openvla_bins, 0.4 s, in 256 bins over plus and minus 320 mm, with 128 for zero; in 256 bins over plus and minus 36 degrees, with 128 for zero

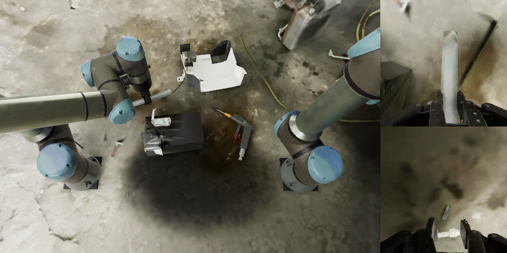R 728 -191 1052, -3 -5 100, -100 6 -3, 40. L -180 -117 969, 0 37 93, -35 -87 34, 22. Camera 976, 0 -37 -93

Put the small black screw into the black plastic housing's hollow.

128 128 128 128 128 128 116 130 127 127 128 128 127 0
